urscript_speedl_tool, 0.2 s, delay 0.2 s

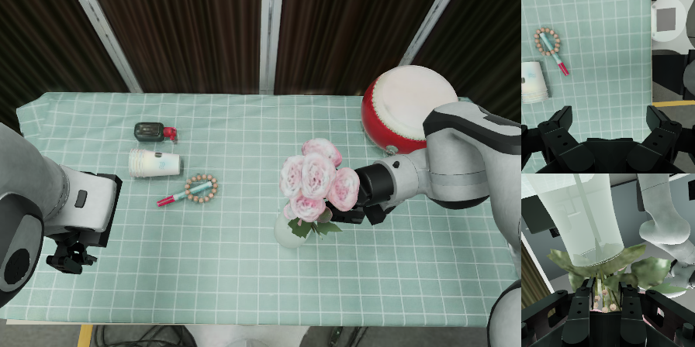R 97 645 186, -95 -12 -29, 32 -29 -90, 24. L -261 602 122, 1 100 -3, -9 -3 -100, 85. Camera 896, 1 94 35, 100 -1 0

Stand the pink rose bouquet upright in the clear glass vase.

speedl(in_tool([0.027, -0.004, 0.001, 0.01, -0.02, -0.02]), a=5) # right
rq_move(254) # right
speedl(in_tool([0.000, 0.000, 0.000, 0.00, 0.00, 0.00]), a=5) # left
rq_move(0) # left
